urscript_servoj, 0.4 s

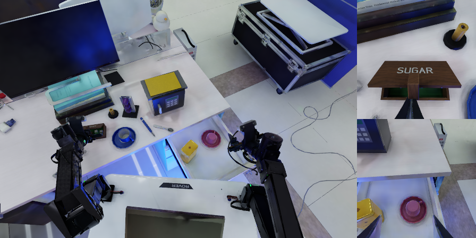R joints -7 40 20 -12 -29 -16, 261 -247 141, 78 39 -50, 44 -90 -1, 55. L joints 36 55 24 -14 15 17, 243 424 87, 69 18 -70, 24 -97 -1, 0. Camera -105 -2 873, 50 1 -87, 6 -100 2
servoj([-0.1285, 0.7052, 0.3470, -0.2090, -0.5095, -0.2814]) # right
rq_move(95) # right
servoj([0.6348, 0.9543, 0.4214, -0.2524, 0.2557, 0.2900]) # left
rq_move(255) # left

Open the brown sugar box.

rq_move(96) # right
servoj([0.5557, 1.1153, 0.6053, -0.2745, 0.2000, 0.2281]) # left
